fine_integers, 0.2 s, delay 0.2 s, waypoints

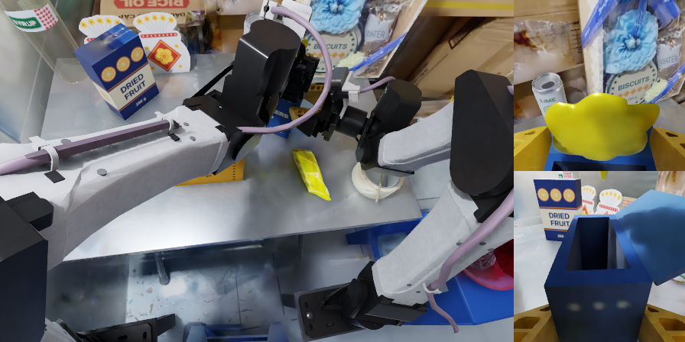R 396 -194 110, 58 81 -8, 81 -58 0, 46. L 423 -147 219, 84 -48 -25, -49 -87 0, 66. Camera 59 -8 551, 40 -15 -91, -16 -98 9
39599,-19358,11045,-17255,-8843,-15917,4616,42309,-14651,21875,21839,-5776,16979,6592

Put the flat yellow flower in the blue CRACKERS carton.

39580,-19325,11035,-17262,-8758,-15950,3648,42083,-14473,17420,22435,-5987,16693,6288
